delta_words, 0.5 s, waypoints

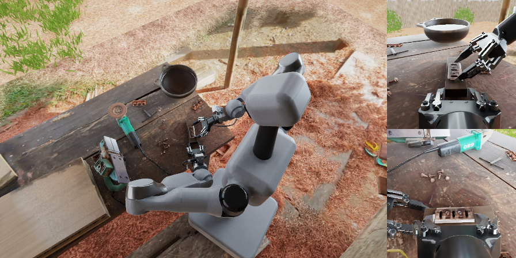R 2 1199 695, -75 65 -11, -15 0 99, 83. L 7 1216 637, -14 40 90, 99 0 15, 46. Camera 1228, 0 86 51, 100 -1 0

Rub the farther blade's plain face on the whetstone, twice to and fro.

R right 2 near 14 tipaway 0 close 7 L right 1 up 1 away 1 tipaway 0 close 46
